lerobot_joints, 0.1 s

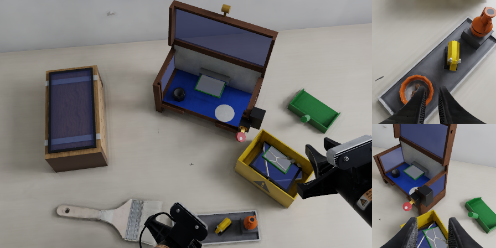R joints 15 45 -35 1 25 0, 261 -236 274, 85 22 -48, 24 -97 -1, 30. L joints -64 95 -34 -62 -10 47, 183 -8 69, 43 -49 -76, -75 -66 0, 14. Camera 4 33 950, 44 -6 -89, -13 -99 0
{"right_j1.pos": 14.6, "right_j2.pos": 44.9, "right_j3.pos": -35.0, "right_j4.pos": 0.5, "right_j5.pos": 25.0, "right_j6.pos": -0.1, "right_grip.pos": 30, "left_j1.pos": -64.3, "left_j2.pos": 95.4, "left_j3.pos": -33.7, "left_j4.pos": -61.6, "left_j5.pos": -10.5, "left_j6.pos": 46.7, "left_grip.pos": 14}

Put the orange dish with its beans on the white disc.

{"right_j1.pos": 14.6, "right_j2.pos": 44.9, "right_j3.pos": -35.0, "right_j4.pos": 0.5, "right_j5.pos": 25.0, "right_j6.pos": -0.1, "right_grip.pos": 31, "left_j1.pos": -64.6, "left_j2.pos": 95.9, "left_j3.pos": -33.4, "left_j4.pos": -63.2, "left_j5.pos": -10.8, "left_j6.pos": 48.0, "left_grip.pos": 13}
